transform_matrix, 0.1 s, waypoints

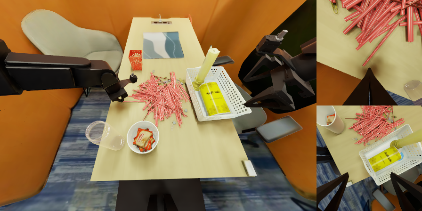R 400 -245 220, 15 34 -93, 91 -42 -1, 99. L 495 191 33, 0 -5 -100, -83 -55 3, 0. Base. Camera 221 24 444, 51 -2 -86, -2 -100 1
right matrix: 0.388 0.909 0.151 0.400 0.842 -0.416 0.343 -0.245 0.374 -0.006 -0.927 0.220; gripper: 0.099
left matrix: 0.556 -0.831 -0.004 0.495 -0.831 -0.555 -0.051 0.191 0.040 0.032 -0.999 0.033; gripper: 0.000
base: 0.000 0.000 0.000

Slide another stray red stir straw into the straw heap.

right matrix: 0.392 0.908 0.144 0.400 0.842 -0.418 0.343 -0.245 0.371 -0.014 -0.928 0.220; gripper: 0.100
left matrix: 0.549 -0.836 -0.002 0.498 -0.835 -0.549 -0.046 0.191 0.037 0.027 -0.999 0.037
base: 0.000 0.000 -0.001
